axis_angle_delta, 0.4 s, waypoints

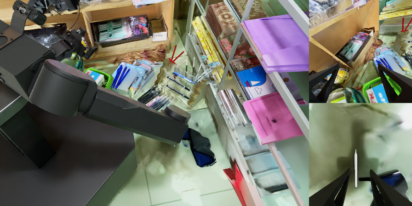R 368 -329 20, 8 12 -99, 90 -44 1, 49. L 435 230 291, 92 1 -39, -12 -94 -30, 99. Camera -190 -631 1181, 47 34 -81, 59 -81 0

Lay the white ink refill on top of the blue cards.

right position: -0.6 0.5 -0.9; rotation: 0.35 0.82 0.45 0.7; gripper: 5.0
